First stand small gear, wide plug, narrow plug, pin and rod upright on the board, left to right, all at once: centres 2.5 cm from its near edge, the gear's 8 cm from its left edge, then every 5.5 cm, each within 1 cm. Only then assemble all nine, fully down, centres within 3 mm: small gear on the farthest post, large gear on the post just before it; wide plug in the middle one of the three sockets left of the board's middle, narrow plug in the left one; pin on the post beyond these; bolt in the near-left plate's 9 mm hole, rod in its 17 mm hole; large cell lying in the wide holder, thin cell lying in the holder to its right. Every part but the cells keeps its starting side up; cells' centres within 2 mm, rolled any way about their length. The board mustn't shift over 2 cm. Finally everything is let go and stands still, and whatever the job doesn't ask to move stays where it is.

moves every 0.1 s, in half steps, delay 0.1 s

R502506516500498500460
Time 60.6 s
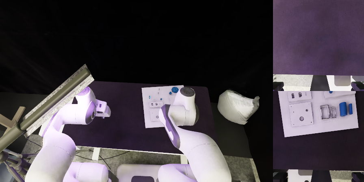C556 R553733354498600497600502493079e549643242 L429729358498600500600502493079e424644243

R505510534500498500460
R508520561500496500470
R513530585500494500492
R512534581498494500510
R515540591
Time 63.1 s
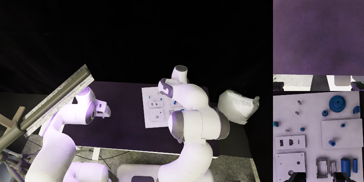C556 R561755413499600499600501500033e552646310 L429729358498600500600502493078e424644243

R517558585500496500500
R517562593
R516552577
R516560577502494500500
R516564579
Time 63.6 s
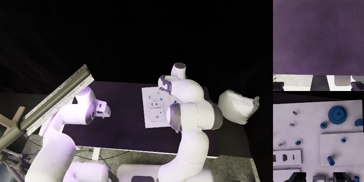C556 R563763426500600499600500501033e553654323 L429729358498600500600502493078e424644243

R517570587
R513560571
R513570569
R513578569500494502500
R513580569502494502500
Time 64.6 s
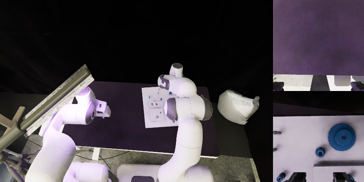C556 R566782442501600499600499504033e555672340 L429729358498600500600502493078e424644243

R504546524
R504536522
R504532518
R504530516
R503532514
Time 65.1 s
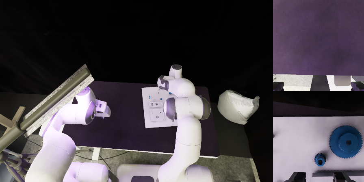C556 R566787444501600498600499505033e555676342 L429729358498600500600502493078e424644243

R503534512
R503534512
R501528512
R501522512
R501516512
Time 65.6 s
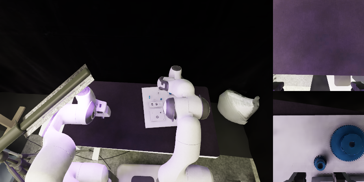C556 R566790444501600498600499505033e555678343 L429729358498600500600502493078e424644243

R501514510
R501514510
R501514508
R501512508
R501510508
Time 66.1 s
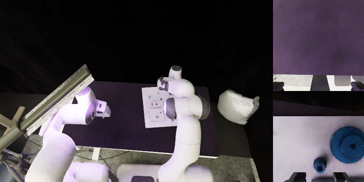C556 R566791445501600499600499505033e555679344 L429729358498600500600502493078e424644243

R501510506
R501510506
R501510506
R501510506
R501510506
R501510506
R501512506
R500510504
R500508504
R500504502
hold
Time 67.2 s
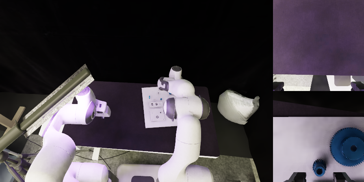C556 R566792445500600499600500505033e556680344 L429729358498600500600502493078e424644243

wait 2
R500508502
R500514502
R500520502
R500522502
R498520502
R498518502
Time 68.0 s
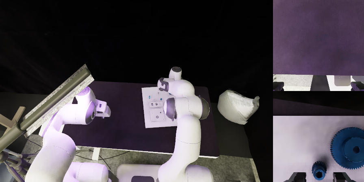C556 R566794445500600499600500506033e556681345 L429729358498600500600502493078e424644243

R498516502
R500512502
R500510502
R500506502
R500504502
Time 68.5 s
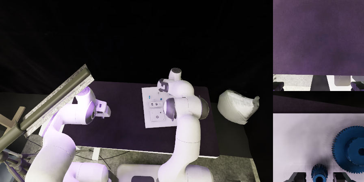C556 R566797445500600499600500506033e556682346 L429729358498600500600502493078e424644243

hold
hold
hold
R498500500502500500467
R498500500502500500467
R498500500500500500483
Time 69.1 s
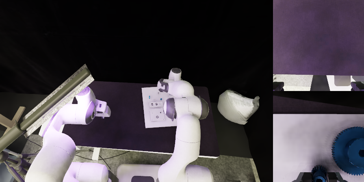C556 R566797446500600500600500506014e556683346 L429729358498600500600502493078e424644243

R500500498500500500486
R500500498500500500486
R500500498500500500486
R500490498
R500478498
R500460496
R500442496
R499446492
R499456488
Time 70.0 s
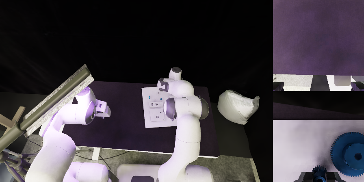C556 R566793448500600503600500506014e556682345 L429729358498600500600502493078e424644243

R498470480
R498482476492500501490
R497486474492500501490
R498486476492500501490
R498486476492500501490
R498486476492500501490
R498486476492500501490
R498484476492500501490
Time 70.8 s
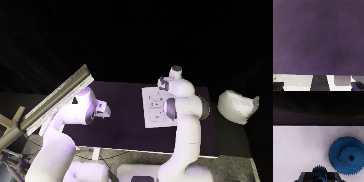C556 R566791448500600503600500506014e556681345 L429729358498600500600502493078e424644243

R498484478494500501490
R498486482
R498490484
R499492486
R499494486
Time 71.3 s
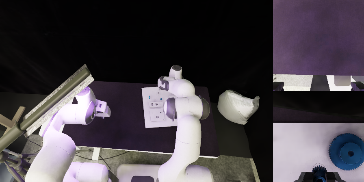C556 R566790447500600501600500506014e556679344 L429729358498600500600502493078e424644243

R499494486
R499492486
R499492486
R499492486
R499492486
R499492486
R499492488
R499494492
R500496496
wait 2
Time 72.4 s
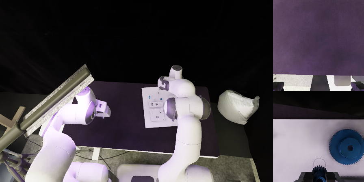C556 R566789445500600500600500506014e556678343 L429729358498600500600502493078e424644243

hold
R500504502
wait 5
R495494492
R488484481
R475480454
R461476432
R463476435
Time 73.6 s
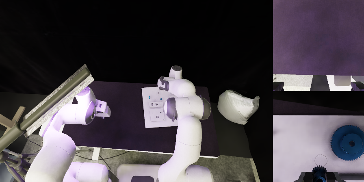C556 R564789442499600498600501506014e555675341 L429729358498600500600502493078e424644243

R459478428
R456482420506504499490
R453488412506504499490
R450490404506504499490
R450488403506504497490
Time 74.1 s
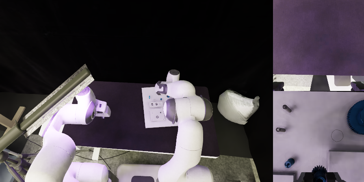C556 R558787430499600497600501508014e553667336 L429729358498600500600502493078e424644243

R450486403506506497490
R450486403506506497490
R450484403508504497490
R450486404508504497490
R450486404508504499490
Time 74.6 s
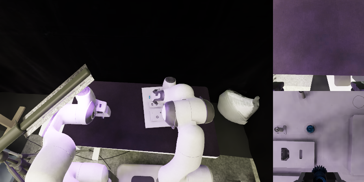C556 R548787412499600497600501508014e549658327 L429729358498600500600502493078e424644243

R450486404508504499490
R452486406508504497490
R452486406508504497490
R451484408508504497490
R451484410508504497490
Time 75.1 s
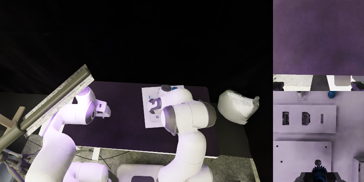C556 R539788395499600497600501507014e546651319 L429729358498600500600502493078e424644243

R451490410508504499490
R451494412508502499490
R456498420508502499490
R466498441508502497490
R474508460508504497490
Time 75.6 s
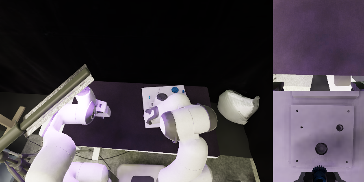C556 R531789379499600496600501507014e544648313 L429729358498600500600502493078e424644243

R481516474508502499490
R486522483508502499490
R487524487508502499490
R485524493508502499490
R486526499508502499490
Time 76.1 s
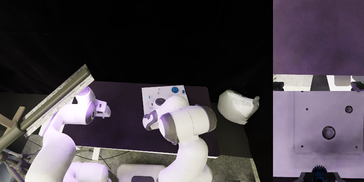C556 R530791374499600497600501507014e543647312 L429729358498600500600502493078e424644243

R486528505506502499490
R489528509506502499490
R489530511506502499490
R489526513506502499490
R489522513506502499490
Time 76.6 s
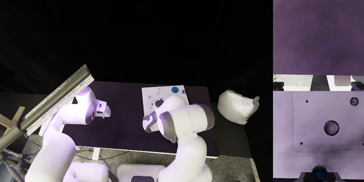C556 R530795373499600497600501506014e542649314 L429729358498600500600502493078e424644243

R489516515506502499490
R490512517506502499490
R488508517506500499490
R488508517506500499490
R488508517506500499490
R488508517506500499490
R488508517506500499490
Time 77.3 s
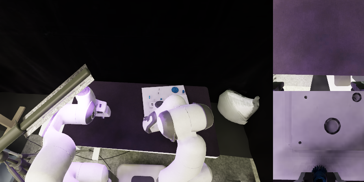C556 R530795372499600498600501506014e542649315 L429729358498600500600502493078e424644243

R489508515
R493508513
R497506508
R500502504
hold
